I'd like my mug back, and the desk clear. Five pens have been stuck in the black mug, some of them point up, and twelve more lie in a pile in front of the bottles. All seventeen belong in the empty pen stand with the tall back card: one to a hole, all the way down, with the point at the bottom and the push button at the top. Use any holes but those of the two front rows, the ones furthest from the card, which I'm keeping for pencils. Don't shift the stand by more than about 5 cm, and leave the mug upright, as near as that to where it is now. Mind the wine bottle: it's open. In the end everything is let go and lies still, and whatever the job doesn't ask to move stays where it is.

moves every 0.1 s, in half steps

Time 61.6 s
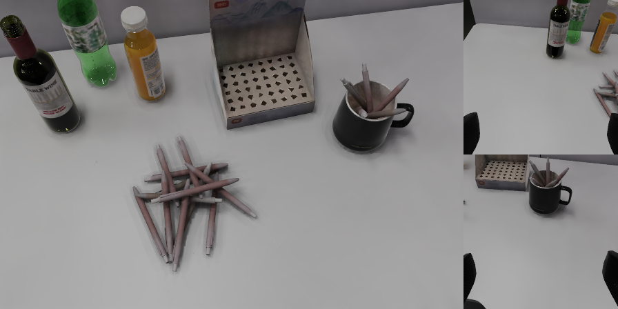C560 R577621288475550583596499529100 L431613267486550586598495519100

L514522520502518502490
L527544540503536506490
R495506526478500495490 L536586549499544510487
R491514551457500490490 L538614547496544512491
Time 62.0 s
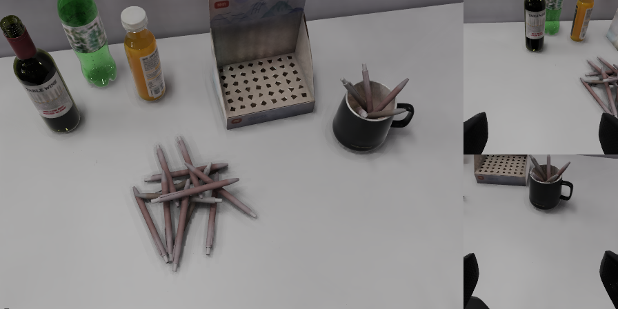C560 R577623289476557579596500530093 L435623272501551586600498500085

R483518601437496490473 L539618541500538512484
R476516640431494491478 L541606538506536513488
R470518668444488497467 L547516540533534508481
R469522677458486501477 L553434545558534502486
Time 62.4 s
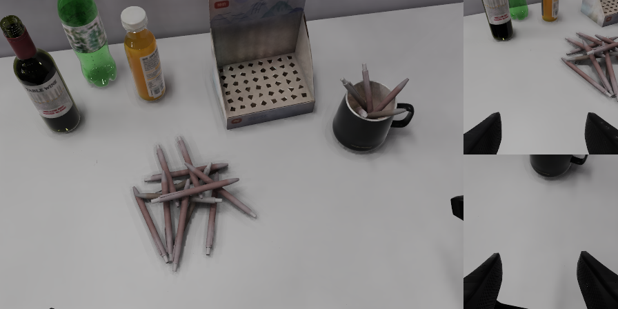C560 R573628309477584549594507532053 L442638278515547587598505480062

R468524679477484503467 L560394550563534500475
R468524681489484507477 L564396553558534504481
R470524682501484508485 L574452564527534510472
R470520682509486507495 L585500576504534515480
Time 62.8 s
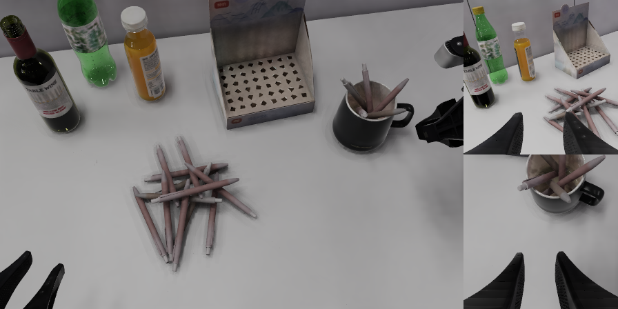C560 R567634338470588536591514540023 L452626288530527592593514465027

R474520666515488506500 L589526578491536505490
R476518652517488506500 L587530578491538495500
R480520620516490504500 L576518566492534481500
R481520596512494504500 L570508553493532475500
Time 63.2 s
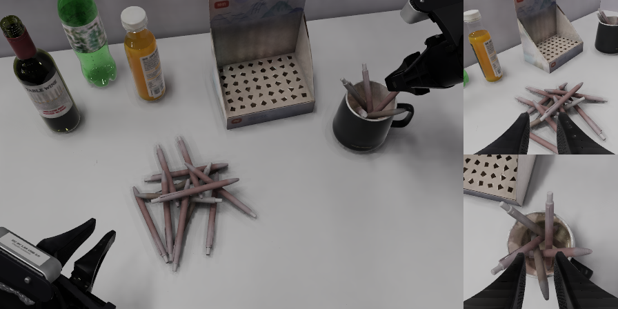C560 R563639360465585539587515546022 L464633299546534582585511448021

R488518563510498501500 L552502537495524477500
R489516541506500501500 L535498529496516481500
R493506525 L518496516498508488500
R494498517 L511492509501504492500
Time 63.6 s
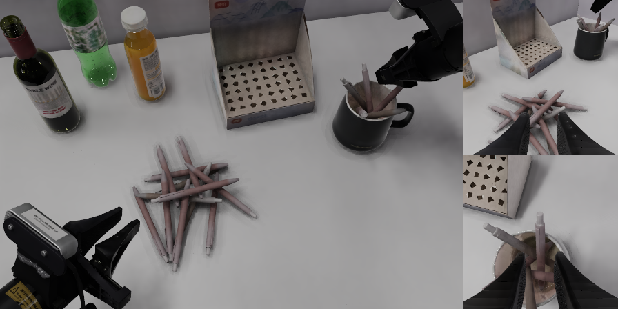C560 R561643365465585539587515547022 L469635303555534576580502441021

R496494514 L505492507
R498492512 L503494506
R498492512 L503494506
R498492512 L503494506
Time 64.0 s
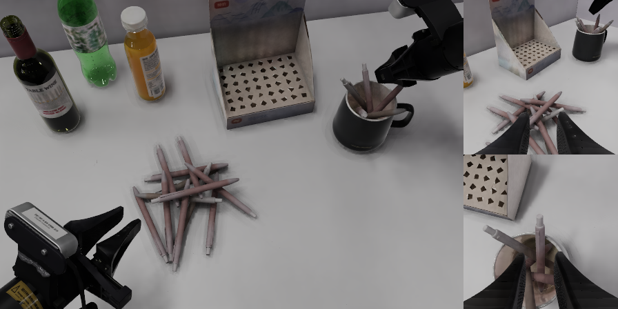C560 R561643366465584540587514547022 L469635303556533576580501440021

R499494510 L501494506
R499496506 L501494504
hold
hold
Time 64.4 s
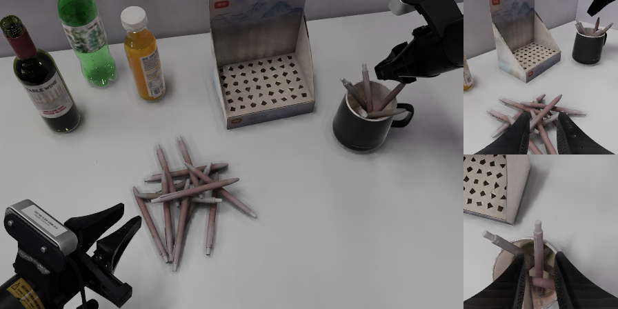C560 R561642367464584541587514547022 L470634304556532576580501440021

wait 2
R489522511
R477546519
R475552523
R477548521
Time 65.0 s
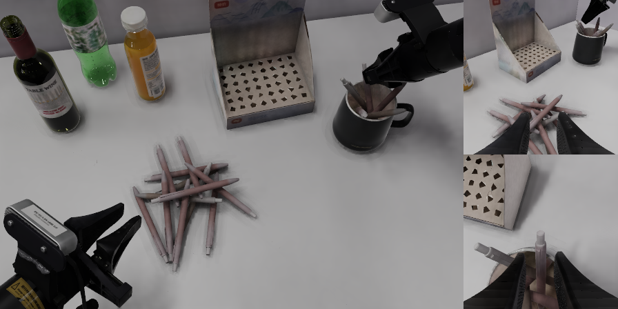C560 R558649369464584541587514547022 L470634304556532576580501440021

R486532516
R490522515
R495510509
R497504504
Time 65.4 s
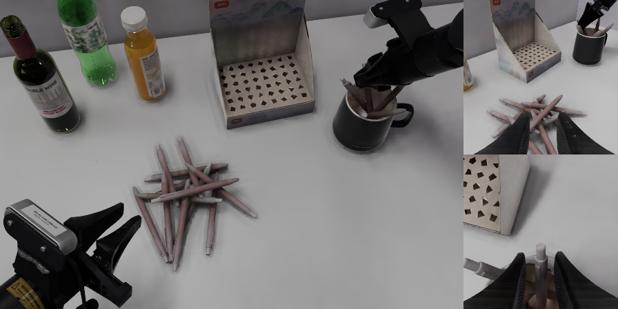C560 R556653371464584541587514547022 L470634304556532576580501440021

hold
hold
hold
R500500500502500500479
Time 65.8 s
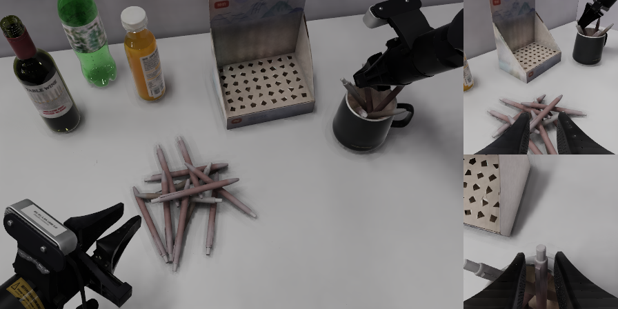C560 R556653372464584541587514547016 L470634304556532576580501440021

R500500500502500500479
R500500498500500500491
R501502496500500500491
R501502496500500500491
R497482508
R491462519
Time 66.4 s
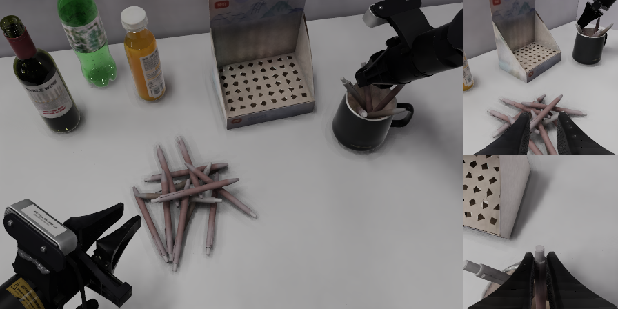C560 R556651373464583543587513547010 L470634304556532576580501440021

R483428536
R480408548498498500491
R479394550
R482388548
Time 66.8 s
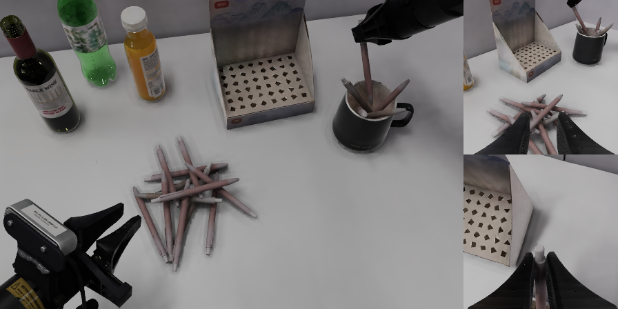C560 R552635382463582544587513548010 L470634304556532576580501440021

R488428527494500497491
R497470506492502497491
R503502494492502497491
R505510495494500497491
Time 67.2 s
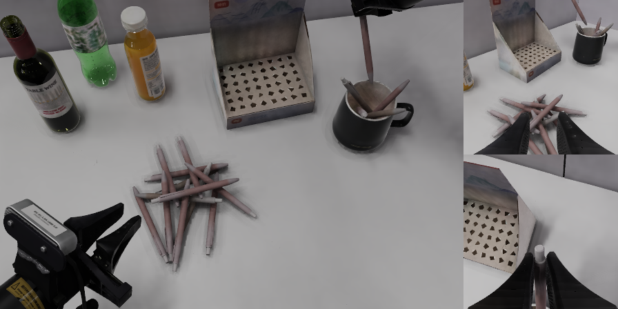C560 R551628385464583543587513548010 L470634304556532576580501440021

R504506497
R504504499
R504502499
hold
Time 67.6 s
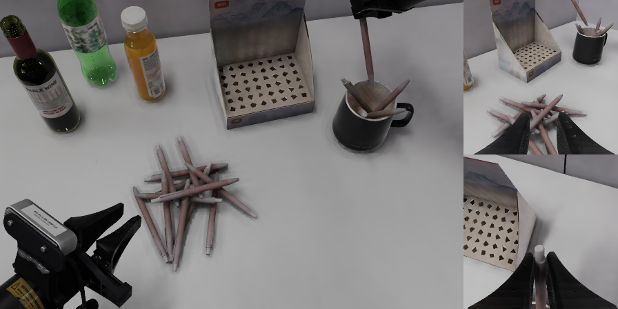C560 R551629384464583542587513548010 L470634304556532576580501440021

hold
hold
hold
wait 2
R486480498519508511491
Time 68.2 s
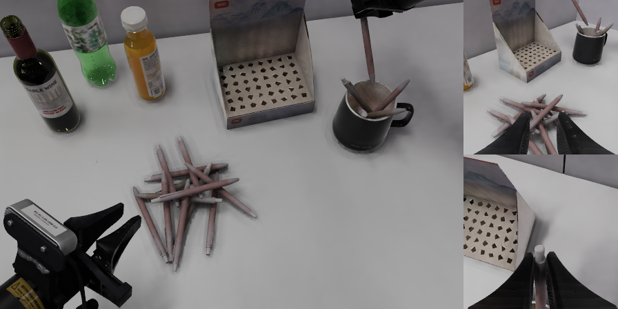C560 R551629384464583542587513548010 L470634304556532576580501440021

R474460499538516519491
R436468498563530528491
R439472502555524523491
R419490500563530524491
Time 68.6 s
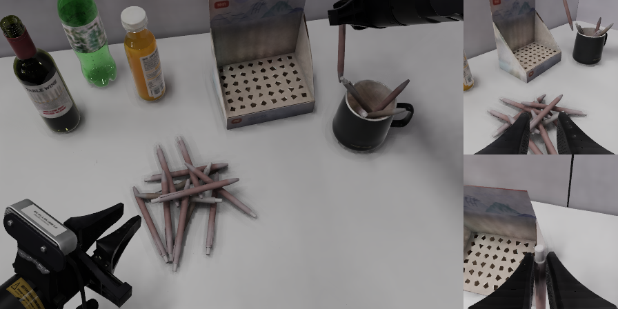C560 R542627384462565566591512540010 L470634304556532576580501440021

R446492499546524516491
R442520509556534507492
R431546515563542500491
R446550539549536498492
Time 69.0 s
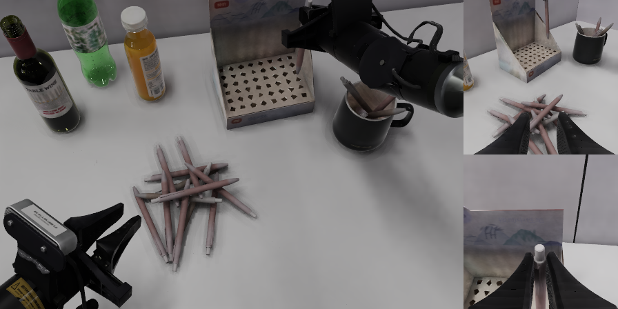C560 R529632386472540587596507527010 L470634304556532576580501440021

R467546552527522497491
R491520551510510497491
R502496547508508499492
R508490529506506499491
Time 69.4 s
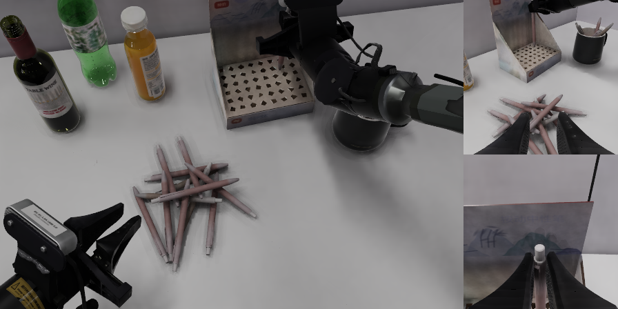C560 R525637392477535591597505522010 L470634304556532576580501440021

R510494515504504499491
R509496507
R509496505
R507496505
R507496505
R508496503
